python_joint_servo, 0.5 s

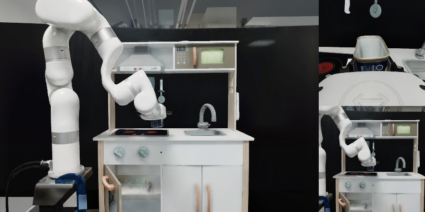R joints 32 -7 -40 27 77 76 -150, 337 190 361, 9 96 -26, 99 -8 7, 55. Camera 374 -762 450, -2 100 -4, 100 2 -1
arm.servo_j([0.557, -0.115, -0.701, 0.477, 1.351, 1.318, -2.617])
arm.gripper.move(0.055)

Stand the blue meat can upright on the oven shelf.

arm.servo_j([0.218, 0.186, -0.775, 0.736, 1.048, 1.683, -2.645])
arm.gripper.move(0.041)
